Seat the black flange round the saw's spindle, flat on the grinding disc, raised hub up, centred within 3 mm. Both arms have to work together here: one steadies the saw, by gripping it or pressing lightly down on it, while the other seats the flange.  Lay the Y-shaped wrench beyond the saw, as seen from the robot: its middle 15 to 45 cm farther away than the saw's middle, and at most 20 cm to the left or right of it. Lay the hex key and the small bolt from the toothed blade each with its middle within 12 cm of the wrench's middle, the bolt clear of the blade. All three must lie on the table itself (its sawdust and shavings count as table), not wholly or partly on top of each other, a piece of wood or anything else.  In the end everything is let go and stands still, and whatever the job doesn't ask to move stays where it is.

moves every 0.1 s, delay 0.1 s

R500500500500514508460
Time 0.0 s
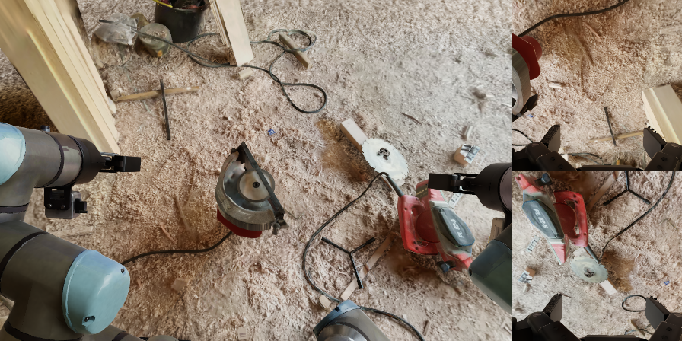C562 R596642321503587549400500508088 L429642332503588547400499507087

R500500500501529516460
R500500500501540522460
R500500500501540522463
R500500500501525514479
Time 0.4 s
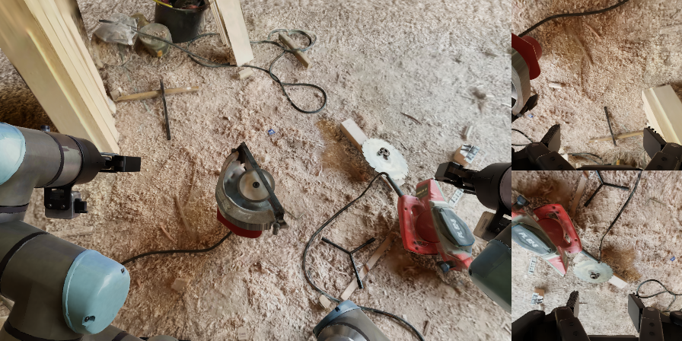C562 R596642321504587549411481541051 L429642332503588547400499507087

R500500500501510506488
hold
hold
R500507502499501501500
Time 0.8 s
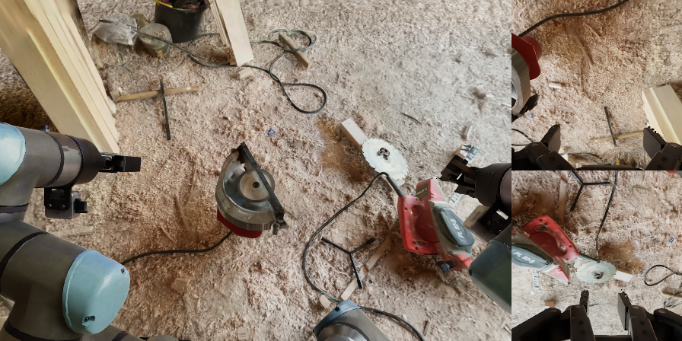C562 R596642321504587549420473553034 L429642332503588547400499507087

R502527507496503504500
R502557513491507507500
R498586515486510510500
R489608513483512510500
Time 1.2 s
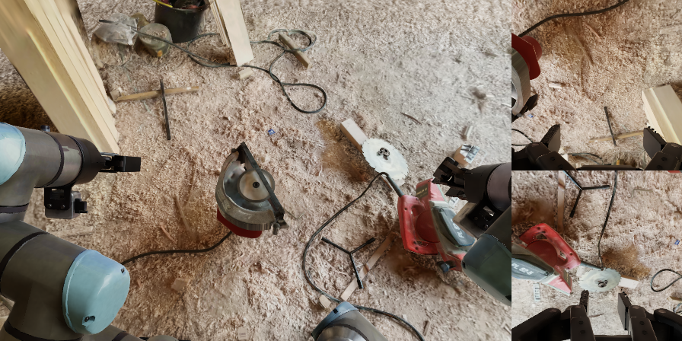C562 R596654324501590543425472559034 L429642332503588547400499507087

R480622505481514509500
R470628494480515506500
R464623480479515503500
R461611470481513500500
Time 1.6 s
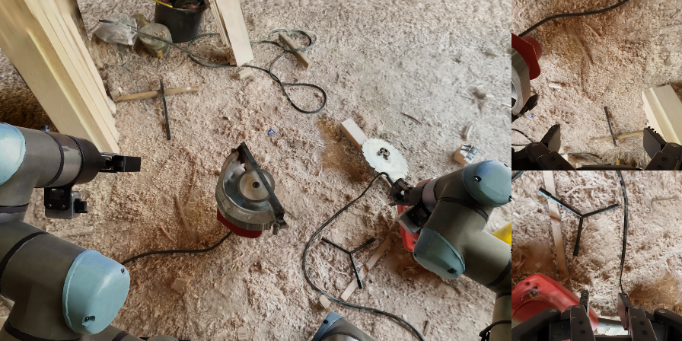C562 R587703324497598518441484579034 L429642332503588547400499507087

R465592464483511499500
R472569466488508498500
R483542475492505498500
R492518488497502498500
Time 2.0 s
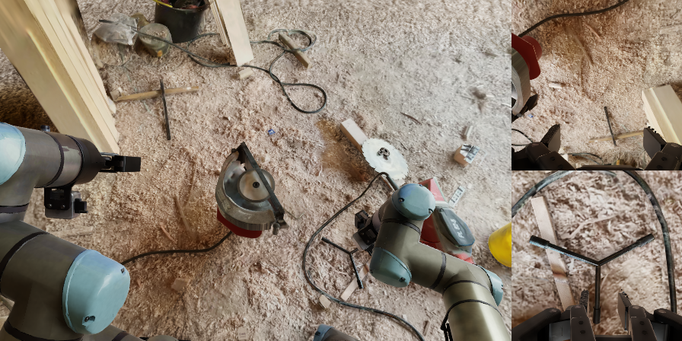C562 R576729313499600502450498587034 L429642332503588547400499507087

R498504497
hold
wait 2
R501512502
R501534503
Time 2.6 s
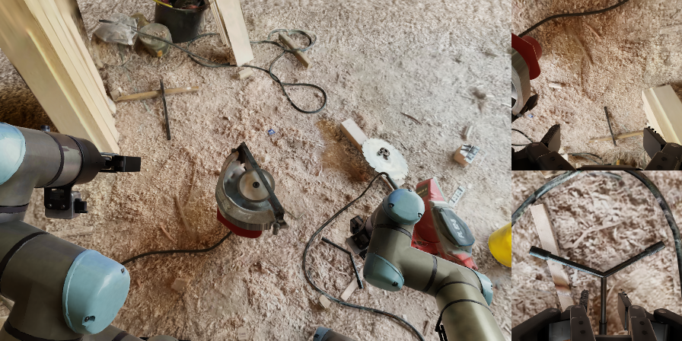C562 R575733311501600500451500587034 L429642332503588547400499507087

R500543502
R499528500
R499508500
hold
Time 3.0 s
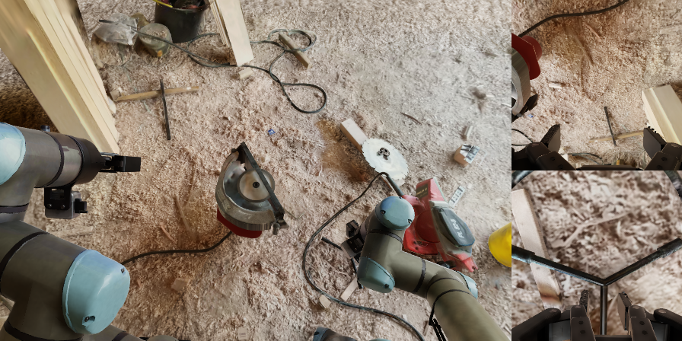C562 R575743312500600500451500587034 L429642332503588547400499507087

hold
hold
R500500500500499500466
R501500501500499500466
R501500501500499500468
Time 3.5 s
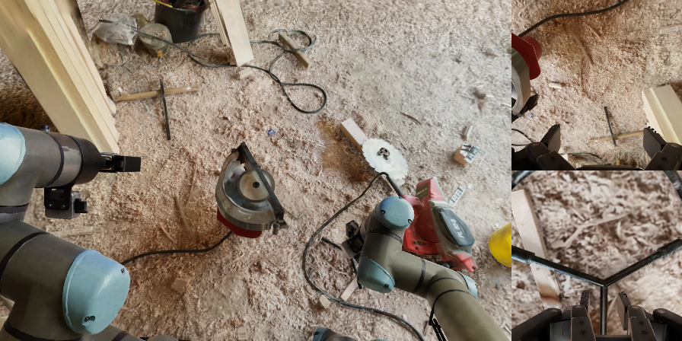C562 R575743312500600500450500587017 L429642332503588547400499507087

R501500501500500500483
R500500500500500500490
R500500500500500500490
R500494500500500500490
R500488500
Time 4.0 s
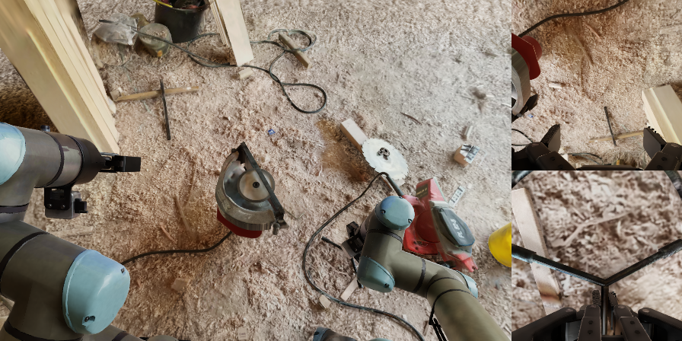C562 R575743312500600500450500587010 L429642332503588547400499507087

R497474504500502500490
R495464508500505500490
R496472507500504500490
R499488503
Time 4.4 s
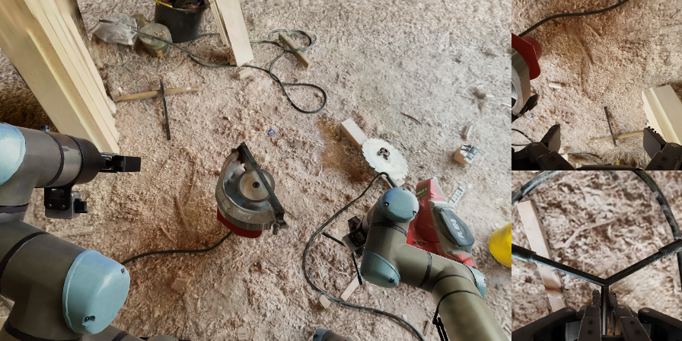C562 R574733314500600500454500589010 L429642332503588547400499507087

hold
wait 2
R499500502
R499498507500503500490
R497496516500506500490
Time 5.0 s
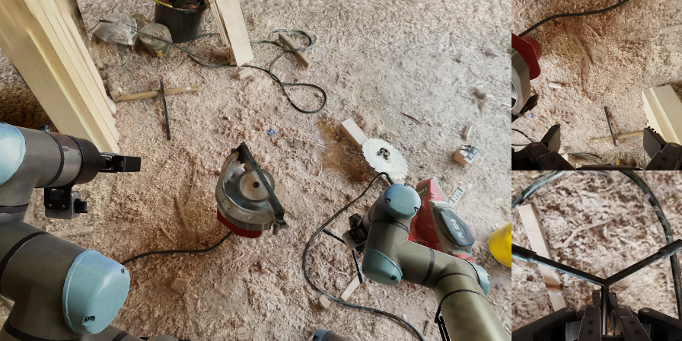C562 R574733315500600500454500589010 L429642332503588547400499507087

R496493524500509500490
R494492532500511500490
R492492539500514500490
R489492545500517500490
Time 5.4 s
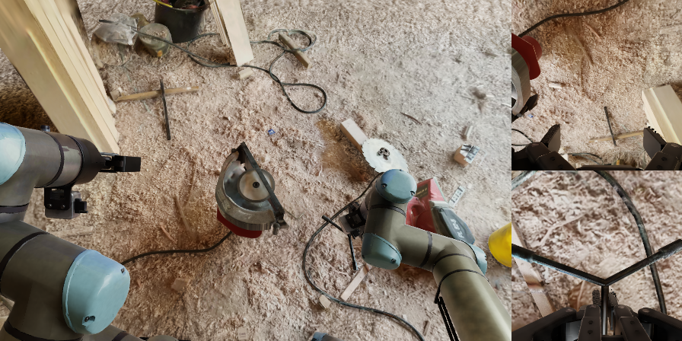C562 R573730325500600500467500594010 L429642332503588547400499507087

R485494549500518500490
R481495553500519500490
R476497556500520500490
R472499557500521501490
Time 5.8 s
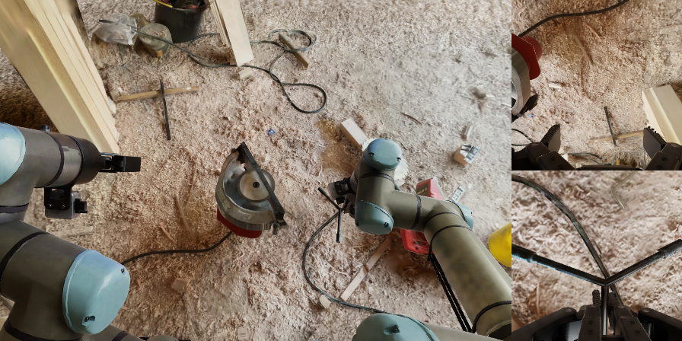C562 R568728342501600500487500599010 L429642332503588547400499507087

R468502556500522501490
R465505554500521500490
R462507552500521500490
R461509548500520500490
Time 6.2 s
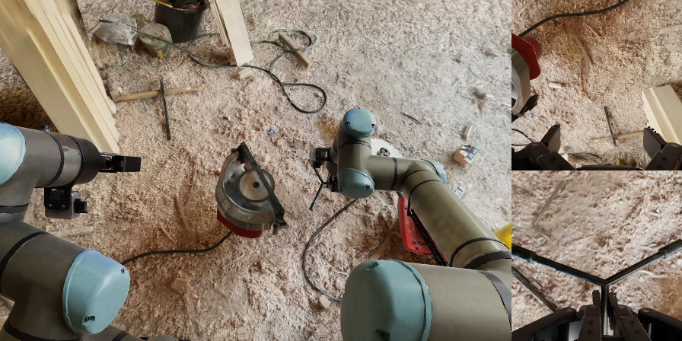C562 R555729364500600500517500599010 L429642332503588547400499507087

R460511544500519500490
R460512539500518500490
R463512534500516500490
R467511528500514500490
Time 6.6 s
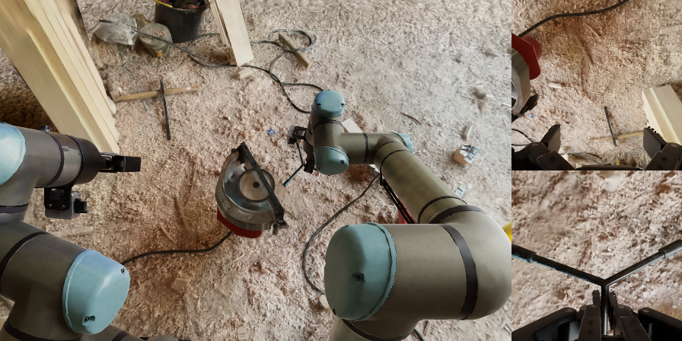C562 R541733380500600500540500592010 L429642332503588547400499507087

R472510522500511500490
R478508515500508500490
R486505509500505500490
R493502504
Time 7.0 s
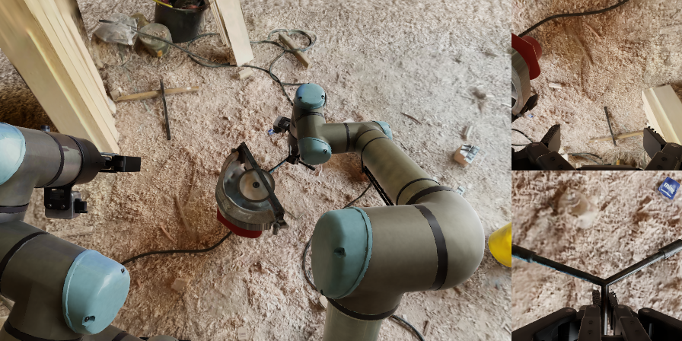C562 R533736386500600500549500587010 L429642332503588547400499507087

R498501501
hold
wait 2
R500507500
R500519500
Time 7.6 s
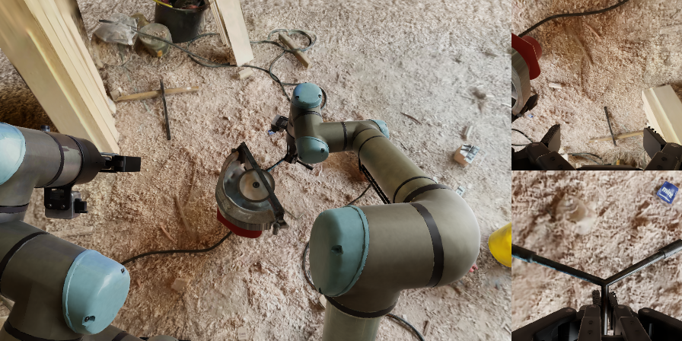C562 R532737386500600500550500586010 L429642332503588547400499507087

R500525500
R500517499
R500505500
R500500500
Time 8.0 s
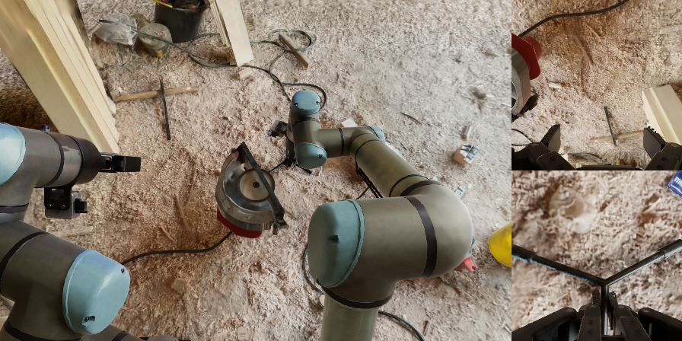C562 R532743386500600500550500586010 L429642332503588547400499507087

hold
hold
R500499500500500500514
R500499500500500500514
R500493500500500500514
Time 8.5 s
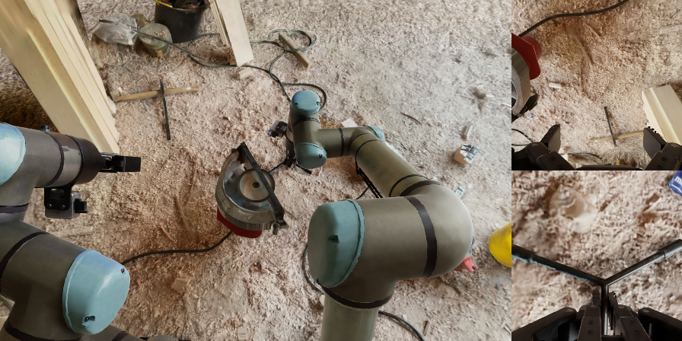C562 R532743386500600500550500586015 L429642332503588547400499507087

R500488500500500500505
R499473496501502501500
R499463491501504502500
R499471492501503502500
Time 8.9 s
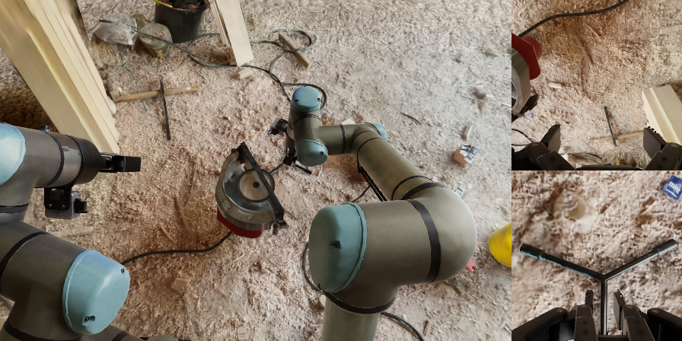C562 R532737386500600500551500586024 L429642332503588547400499507087

R500488496
hold
hold
R500500494500501501500
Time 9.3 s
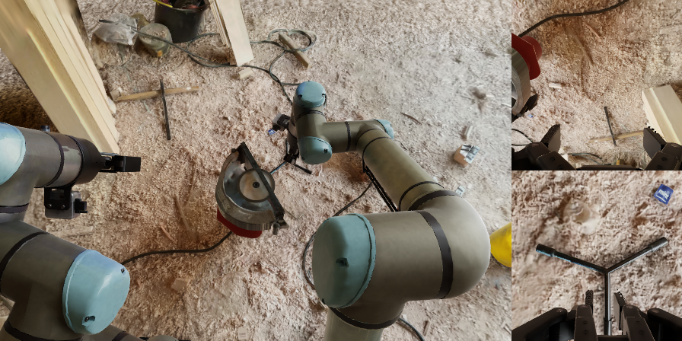C562 R532732384499600501553500585024 L429642332503588547400499507087

R499498479501502502500
R499494458502505502500
R498493438503506503500
R497495425503508504500
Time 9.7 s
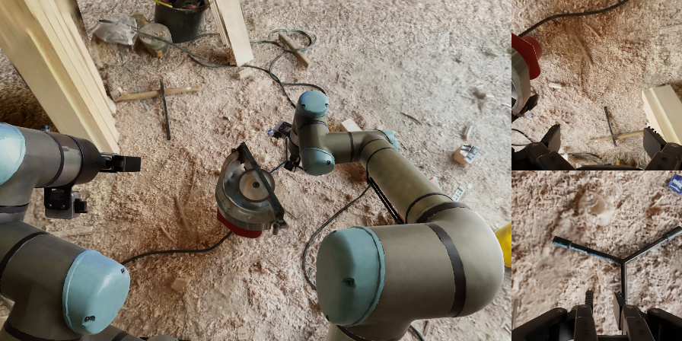C562 R532731371496600503557500582024 L429642332503588547400499507087

R496498420503507505500
R497500424503507504500
R498503436503506503500
R499503457502504502500
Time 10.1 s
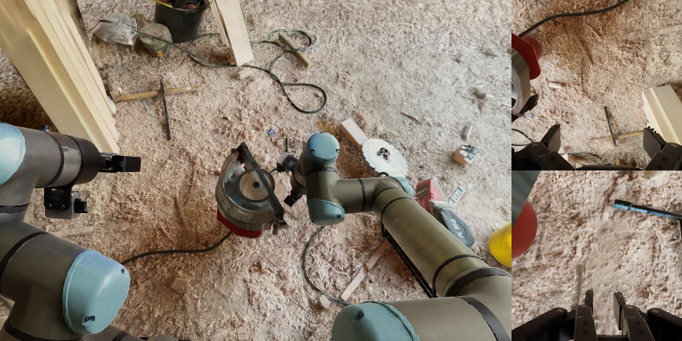C562 R530731344492599507564500577024 L429642332503588547400499507087

R499501481
R499499496
hold
hold
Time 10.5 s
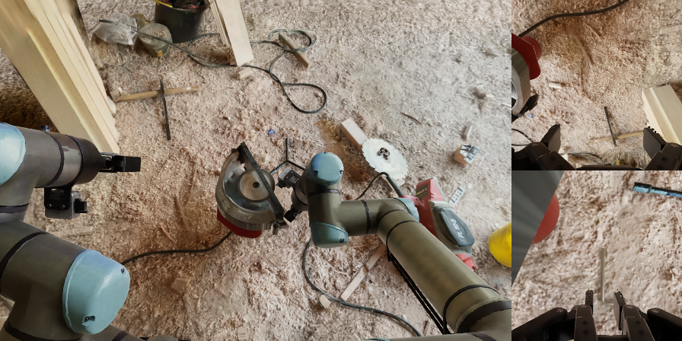C562 R530732339491599508565500576024 L429642332503588547400499507087

hold
R498512503
R496535506500501500500
R495545506
R497531502
R499510500
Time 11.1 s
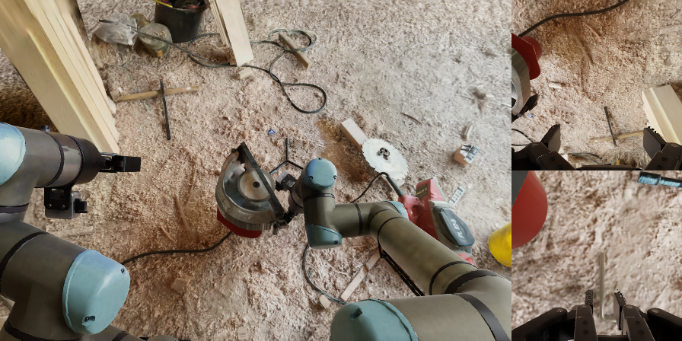C562 R529742341491599508566500575024 L429642332503588547400499507087

hold
hold
hold
R500501499500500500476
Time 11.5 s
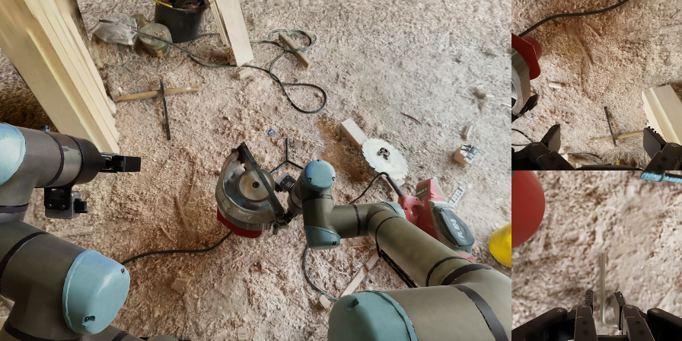C562 R528743341491599508566500575024 L429642332503588547400499507087

R500501499500500500476
R500500499500500500477
R500500500500500500493
hold
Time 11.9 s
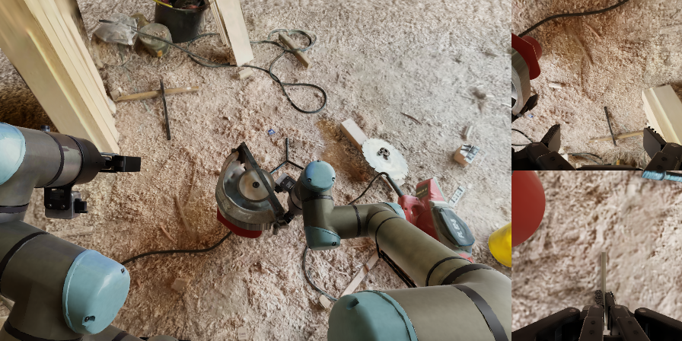C562 R529744341491599508566500575005 L429642332503588547400499507087

hold
R501494500
R501488499
R502472499
R503462498
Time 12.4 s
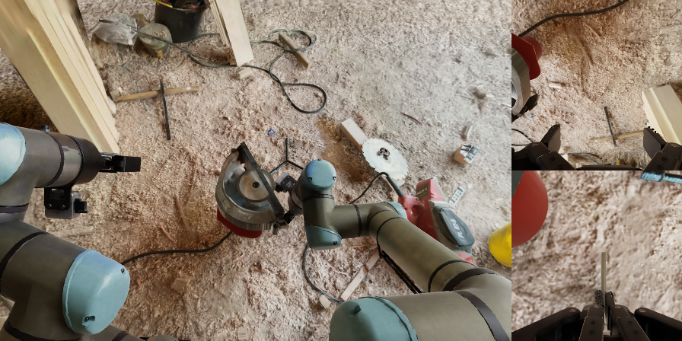C562 R529740340491599507566501575005 L429642332503588547400499507087

R503470500
R502487500
hold
hold
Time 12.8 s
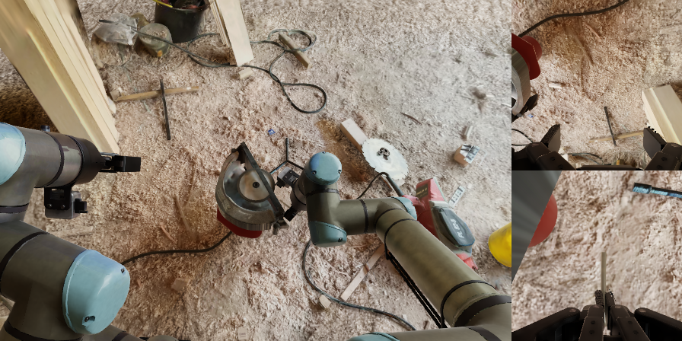C562 R529733340491599508566500575005 L429642332503588547400499507087

hold
R501500509500498500496
R504502529500492500496
R509505552500486500496
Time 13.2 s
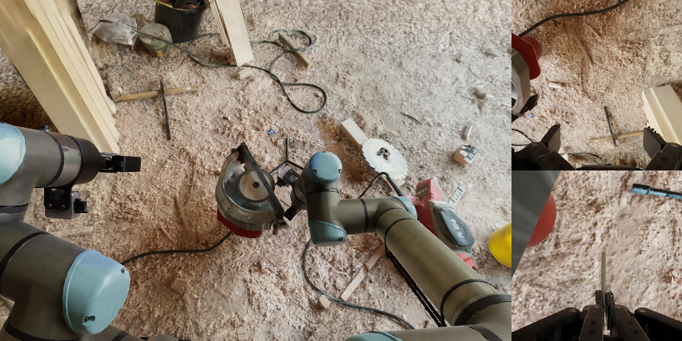C562 R530733342491599508564500576005 L429642332503588547400499507087

R513509566500482500496
R514511563500482500496
R511510545500487500496
R505506521500493500496
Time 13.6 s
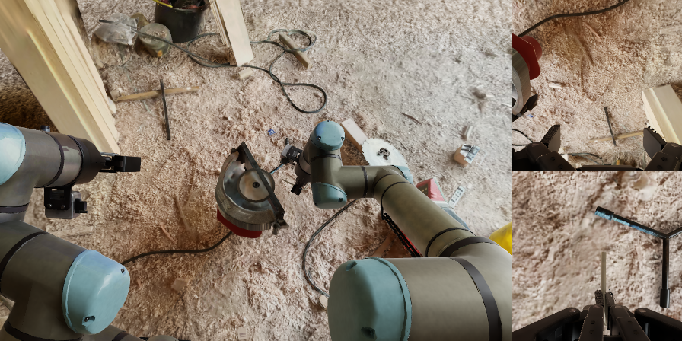C562 R535736365489599506545500589005 L429642332503588547400499507087

R501502505
hold
hold
hold
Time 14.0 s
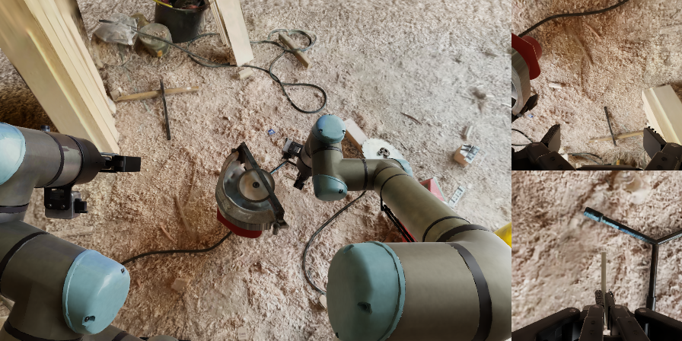C562 R535737366489599505544500590005 L429642332503588547400499507087

R500507500
R500520500
R500525500
R500517499
R500505499
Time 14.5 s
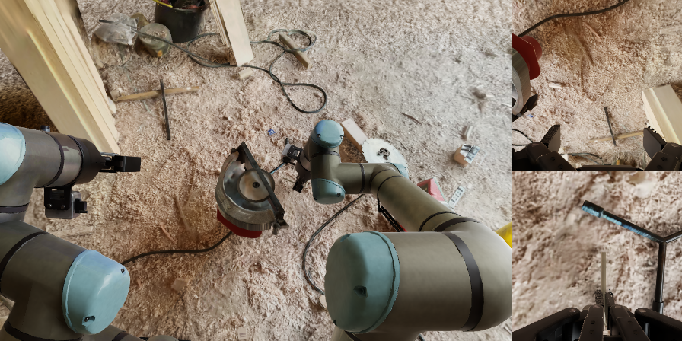C562 R535743366489599506544500590005 L429642332503588547400499507087

hold
hold
hold
R500500500500500500528
R500499500500500500528
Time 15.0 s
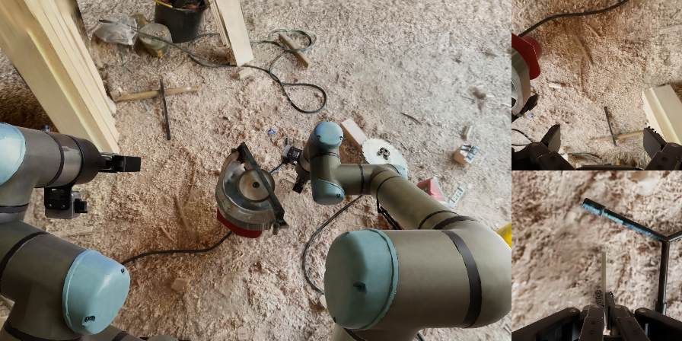C562 R535743366489599505544500590005 L429642332503588547400499507087

R500494500500500500527
R500488500500500500515
R504473503500498501500
R508463504500496502500
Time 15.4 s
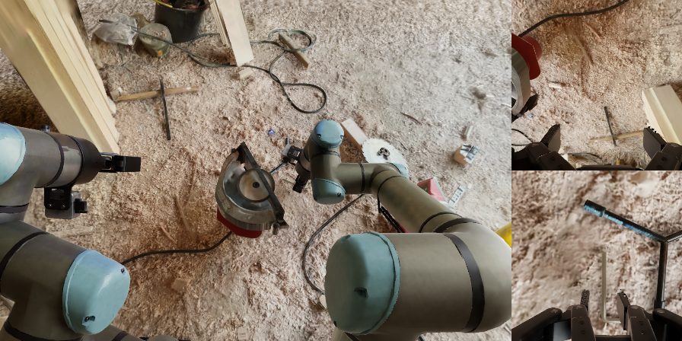C562 R535741366489599505544500590032 L429642332503588547400499507087

R521453509500489504500
R531451512500483505500
R541451517500479506500
R543454517500479506500
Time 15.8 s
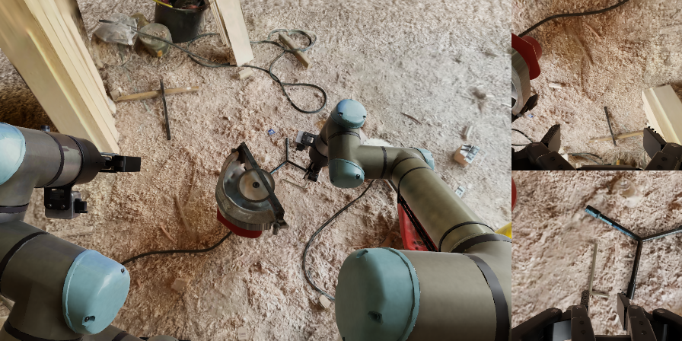C562 R545723370483598502526503596032 L429642332503588547400499507087

R528472511500487503500
R512487505500494501500
hold
hold
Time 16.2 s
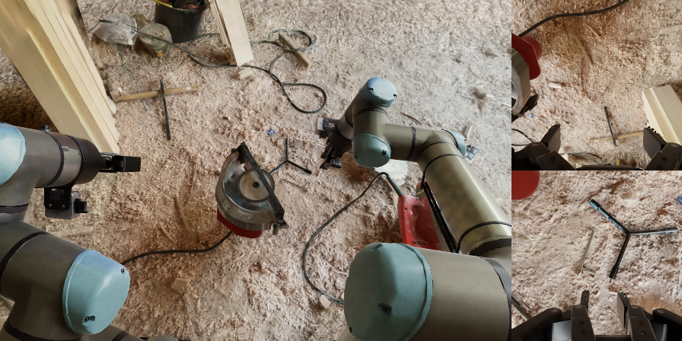C562 R552716372480598500515503599032 L429642332503588547400499507087

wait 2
R503500502
R510501507500497500500
R521502514499493501500
R532503520499489502500
R541505524498486502500
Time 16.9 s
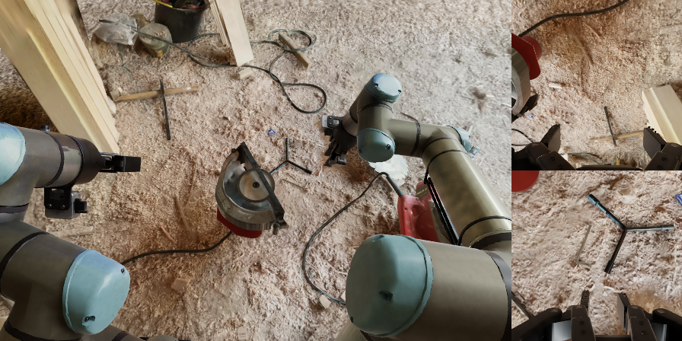C562 R557716375479598498509504599032 L429642332503588547400499507087

R548506526498484503500
R555507527498482504500
R560508525499481505500
R561509522499481506500
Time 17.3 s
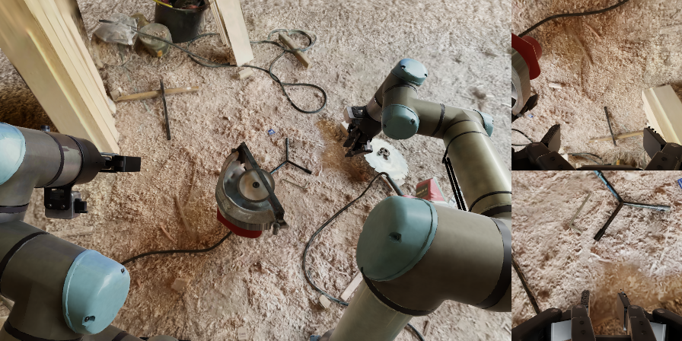C562 R578718386476597491485506599032 L429642332503588547400499507087

R560510518500482506500
R558510515500483507500
R552510511500485506500
R544509508500487506500
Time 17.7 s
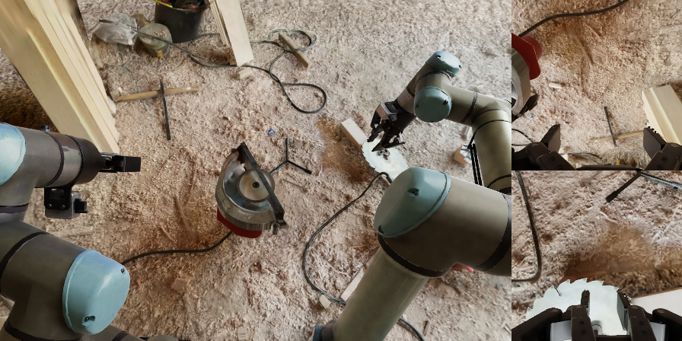C562 R599721391471594485464504593032 L429642332503588547400499507087

R534508504500490505500
R522505502500494503500
R509503501
R502501500
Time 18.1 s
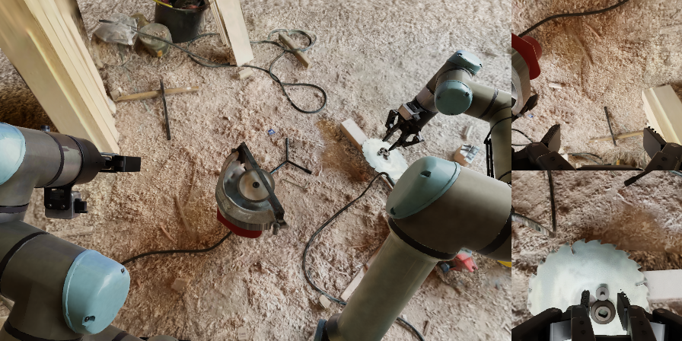C562 R608723392468593482455502590032 L429642332503588547400499507087

hold
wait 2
R497512499
R490532496500500501500
R486541494
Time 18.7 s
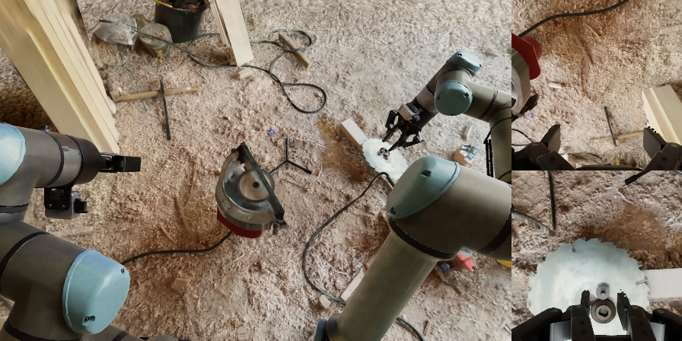C562 R607727392468593482455502589032 L429642332503588547400499507087

R489527495
R496509498
R499501500
hold
